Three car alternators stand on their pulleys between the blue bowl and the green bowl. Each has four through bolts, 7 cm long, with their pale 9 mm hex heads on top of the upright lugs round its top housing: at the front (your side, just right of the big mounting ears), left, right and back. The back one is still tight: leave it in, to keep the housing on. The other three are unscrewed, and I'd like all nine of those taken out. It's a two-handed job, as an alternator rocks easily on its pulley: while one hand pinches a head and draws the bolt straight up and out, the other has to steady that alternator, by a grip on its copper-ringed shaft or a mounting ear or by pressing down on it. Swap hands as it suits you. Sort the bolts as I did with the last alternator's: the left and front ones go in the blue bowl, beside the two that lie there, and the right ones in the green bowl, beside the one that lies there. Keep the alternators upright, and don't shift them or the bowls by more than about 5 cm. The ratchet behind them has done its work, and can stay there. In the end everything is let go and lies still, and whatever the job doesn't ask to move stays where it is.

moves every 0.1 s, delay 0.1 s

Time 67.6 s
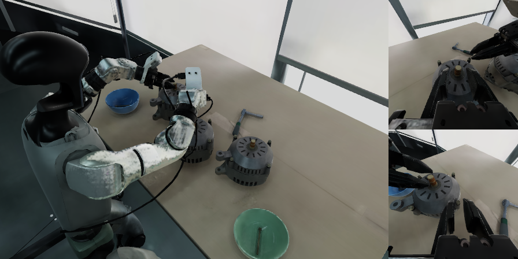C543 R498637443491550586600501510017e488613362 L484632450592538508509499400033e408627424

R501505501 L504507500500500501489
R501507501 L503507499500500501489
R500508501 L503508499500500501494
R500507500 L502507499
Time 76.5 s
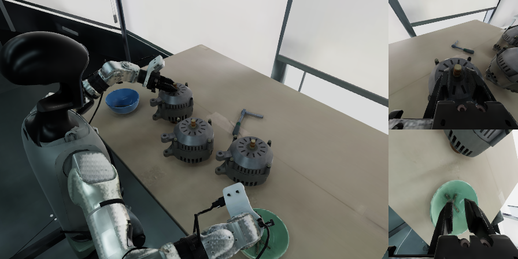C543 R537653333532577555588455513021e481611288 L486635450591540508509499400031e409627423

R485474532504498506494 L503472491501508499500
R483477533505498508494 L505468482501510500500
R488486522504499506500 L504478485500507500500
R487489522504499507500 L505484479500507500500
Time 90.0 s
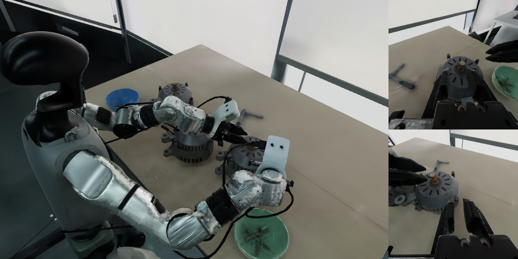C543 R550636363528551581595499467017e497619311 L539632381592540499500498400032e455621389

R503500506501500501500 L505501496
R502498504 L503498497
R502496503 L502496496
R501496503 L501496496
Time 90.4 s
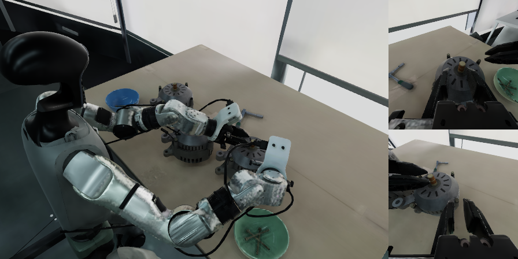C543 R551637364528551581594502466017e497620312 L540633380592540501502499400032e455621388

R501496503 L501495496
R501496503 L501495496
R501497502 L501494496
R500498502 L501495496
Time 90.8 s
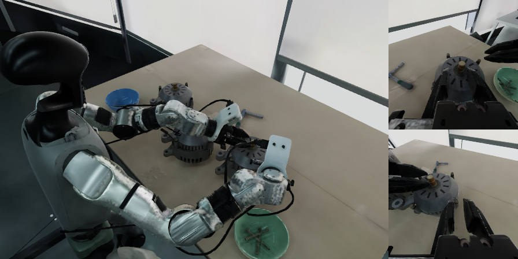C543 R552636365528550582594501466017e497619312 L540633380592540501502499400032e455621388

L501497497
hold
hold
hold
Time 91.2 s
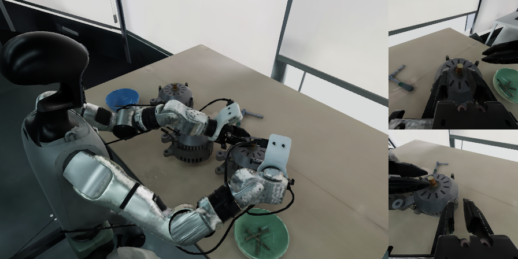C543 R552636365528550582594501467017e497619313 L540632379592539501501500400032e455620387

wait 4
R500504501 L504502499
R501507503 L507504498
R501508504 L508505499
R502508502 L507506501
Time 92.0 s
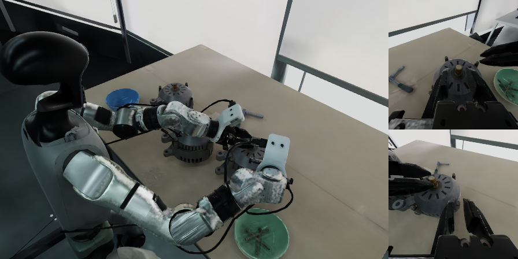C543 R551637366527550582595501468017e497620313 L542632379592539501501501400032e456619386

R501507501 L505506501499499501490
R501508500 L503506502499499500490
R501509500 L502506501499499500494
R501507499 L501504501
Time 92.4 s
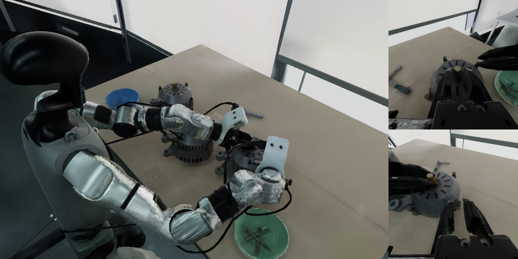C543 R551639367527550582595501468017e497621314 L544634378592539502501501400023e457616385

R501505498 L500505502
R501503498
R501503498
R501503498
